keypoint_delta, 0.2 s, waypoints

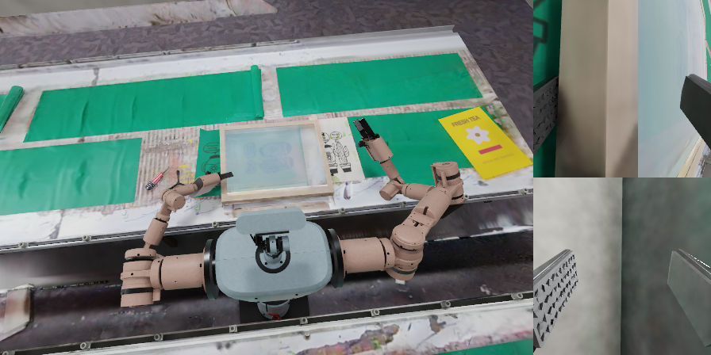R 377 1021 802, -56 -50 66, 5 -81 -58, 62. L -231 1292 677, 65 55 53, 60 -79 8, 80. Camera 1342, -2 88 47, 100 2 0

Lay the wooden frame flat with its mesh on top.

R500500500500503503500496498 L491501493503497501496504501
